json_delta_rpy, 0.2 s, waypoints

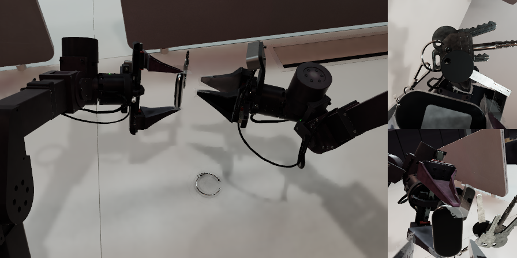R 396 -24 198, 38 92 11, 91 -36 -21, 47. L 414 33 184, 4 -97 -23, 42 -20 89, 72. Camera -113 104 683, 64 -13 -75, -20 -98 0

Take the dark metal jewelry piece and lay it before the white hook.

{"right": {"position": {"x": 1.1, "y": 1.7, "z": 2.1}, "rotation": {"roll": -0.1, "pitch": 0.4, "yaw": 1.4}, "grip": 0.52}, "left": {"position": {"x": -0.9, "y": -4.1, "z": 14.6}, "rotation": {"roll": -3.1, "pitch": -0.1, "yaw": -0.5}, "grip": 0.35}}
